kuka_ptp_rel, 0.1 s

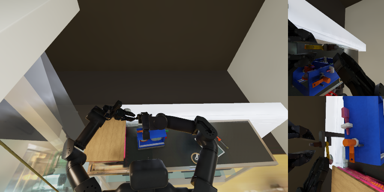R joints -103 -29 91 -104 40 -16 76, 561 2 272, 71 8 -70, -10 99 2, 30. L joints -69 40 -57 -76 38 24 -63, 586 68 210, 11 -85 -52, -99 -11 -3, 27. Camera -85 24 1179, 68 -4 -73, -3 -100 2

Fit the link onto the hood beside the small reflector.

R: PTP_REL {A1 1.20, A2 -0.86, A3 -1.30, A4 -0.74, A5 -1.46, A6 3.11, A7 -0.01}
R: GRIP(31.2)
L: PTP_REL {A1 -0.30, A2 0.99, A3 0.28, A4 -0.31, A5 0.26, A6 0.06, A7 -0.84}
L: GRIP(27.0)
